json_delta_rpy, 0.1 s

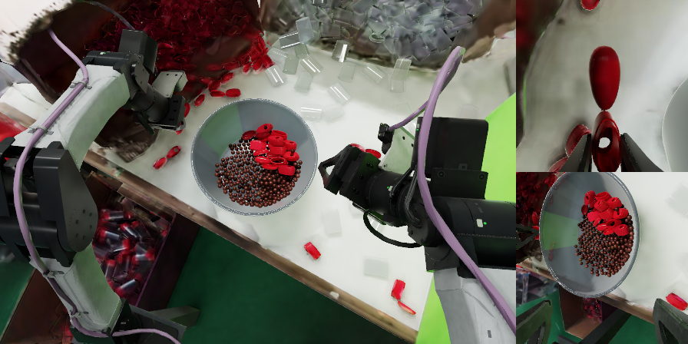R 355 -64 260, 33 51 -79, -3 -83 -55, 69. L 432 297 86, 20 -17 -96, 12 -97 20, 19. Camera 153 1 752, 32 12 -94, 33 -94 -1

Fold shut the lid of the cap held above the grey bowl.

{"right": {"position": {"x": 7.1, "y": 8.8, "z": -7.7}, "rotation": {"roll": 1.4, "pitch": 0.4, "yaw": -0.1}, "grip": 0.64}, "left": {"position": {"x": -5.7, "y": -15.7, "z": 18.7}, "rotation": {"roll": -4.7, "pitch": -1.4, "yaw": -2.8}, "grip": 0.13}}
